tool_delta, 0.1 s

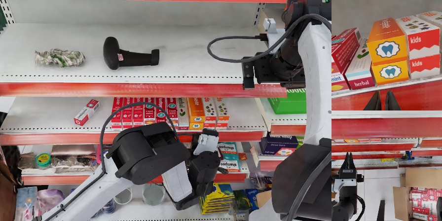R 238 395 506, -1 88 47, 100 -1 3, 97. L 109 677 590, -2 4 100, 98 20 1, 7. Camera 702, 1 69 72, 100 -2 0

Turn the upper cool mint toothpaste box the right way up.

R500500500500500500501 L527471464503501537537
